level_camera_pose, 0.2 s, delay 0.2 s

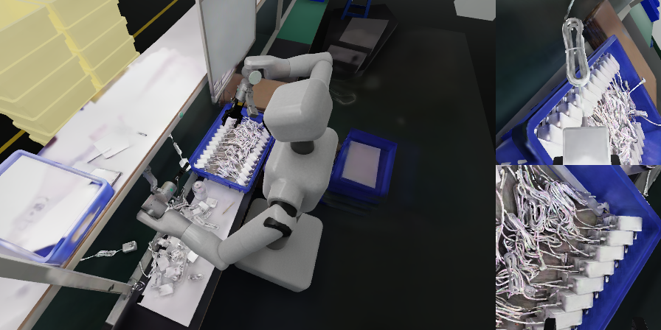R -85 855 791, -40 84 -37, -82 -51 -28, 60. L -294 931 588, 23 33 91, 60 -79 13, 35. Camera 1102, 0 84 54, 100 0 0
R479714448460584463418449472060 L427733397523533591560421513035

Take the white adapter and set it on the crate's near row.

R472715442463586464425450457060 L450731418532529590556417507000
